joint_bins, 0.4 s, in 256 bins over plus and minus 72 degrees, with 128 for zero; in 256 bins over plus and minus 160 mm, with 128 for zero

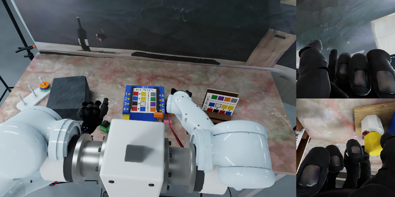R joints -74 -65 51 -96 -71 46 40, 490 -141 69, 16 41 -90, -79 60 14, 25, tips -29 -122 202, -6 -158 189, -7 -127 124, 12 -123 117, 18 -112 91. L joints 120 -48 -65 -106 81 39 68, 317 157 249, 82 -53 -20, 25 3 97, 28, tips -9 128 210, 7 154 199, 4 121 123, 13 120 110, 28 119 94. Camera -191 -32 915, 64 2 -77, 7 -100 3

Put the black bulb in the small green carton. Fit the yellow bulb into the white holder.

127 125 132 127 122 125 132 0 128 128 128 128 128 128 128 128 128 128 128 128 128 128 128 128 128 128 128 128 128 128 86 128 128 128 128 128 128 128 128 128 128 128 128 128 128 128
